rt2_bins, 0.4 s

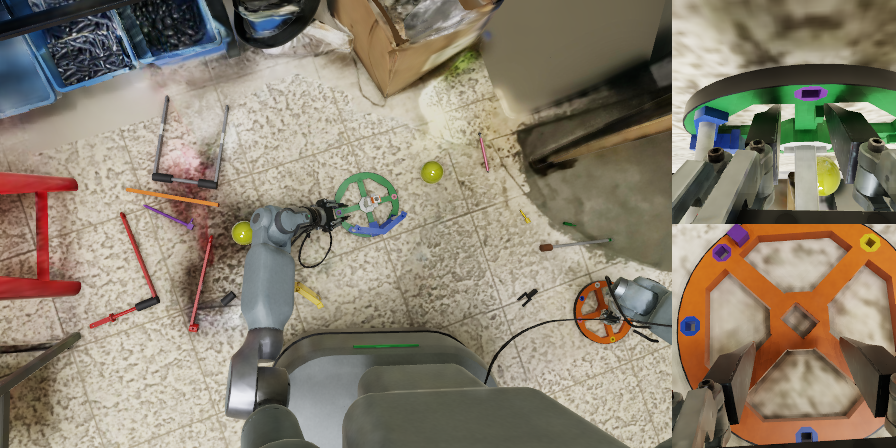R 82 -716 39, -25 -43 -87, -87 50 0, 57. L 380 70 11, 17 -68 -71, 97 24 0, 28. Camera 293 200 1105, 5 -9 -100, -1 -100 9

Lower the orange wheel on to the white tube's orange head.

0 124 123 117 128 128 128 110 128 128 128 128 128 128 185
